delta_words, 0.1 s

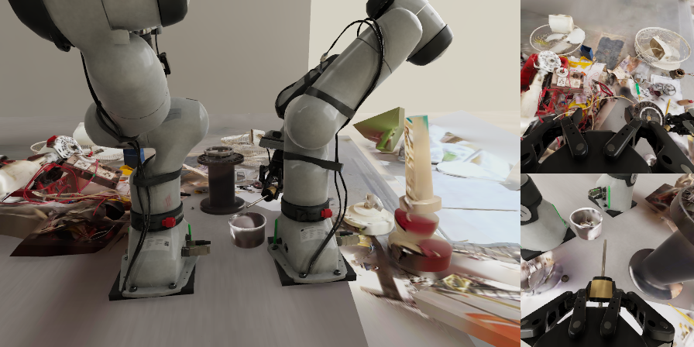R 33 391 1043, -34 82 -45, -84 -5 54, 44. L -349 44 1065, -5 87 49, 99 -3 16, 89. Camera 447, 0 29 96, 100 0 0

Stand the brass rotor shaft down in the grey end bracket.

R right 12 up 63 away 13 tipaway 2 cw 2 tipright 1 close 40
